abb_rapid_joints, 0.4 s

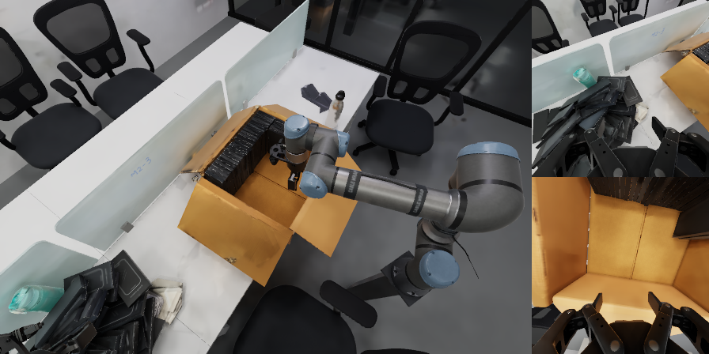R joints -52 -105 -84 -89 91 -1, 522 -233 246, -11 -7 -99, 62 -79 -1, 87. L joints -44 -52 -111 -86 70 43, 369 531 423, 48 -1 -88, -1 -100 0, 88. Camera 172 115 1107, 43 -25 -87, -50 -87 0
T_ROB_R: MoveAbsJ [-51.9,-104.7,-84.1,-88.7,90.7,-0.5], vmax, fine, tool0;
T_ROB_R: g_MoveTo 87.3;
T_ROB_L: MoveAbsJ [-44.0,-52.0,-111.3,-86.1,69.6,42.5], vmax, fine, tool0;
T_ROB_L: g_MoveTo 87.5;

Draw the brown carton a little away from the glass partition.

T_ROB_R: MoveAbsJ [-59.3,-102.9,-87.8,-89.5,90.7,2.8], vmax, fine, tool0;
T_ROB_R: g_MoveTo 87.6;
T_ROB_L: g_MoveTo 87.6;
